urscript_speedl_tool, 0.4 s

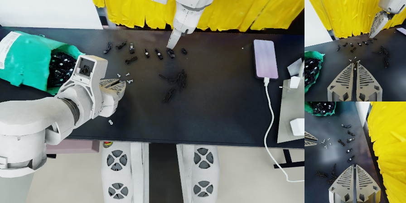R 56 503 393, -19 98 5, 29 0 96, 6. L -100 509 256, 23 76 61, 93 0 -36, 12. Camera 549, -1 93 37, 100 1 0

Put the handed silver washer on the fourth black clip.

speedl(in_tool([-0.003, 0.001, 0.016, 0.00, 0.00, 0.00]), a=5) # right
rq_move(246) # right
speedl(in_tool([-0.012, -0.001, 0.014, 0.00, 0.00, 0.00]), a=5) # left
rq_move(226) # left
